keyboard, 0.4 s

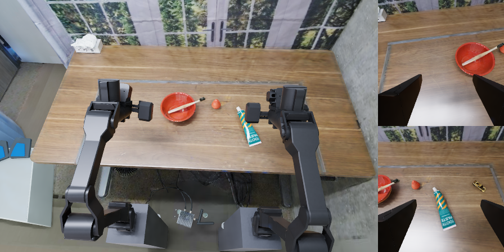R 264 654 434, 1 66 75, 100 2 -3, 86. L -214 678 471, 10 70 71, 98 3 -17, 69. Camera 934, -1 87 49, 100 1 0

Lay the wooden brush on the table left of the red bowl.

L> d64 f61 w55 k6 e29 j7 x32
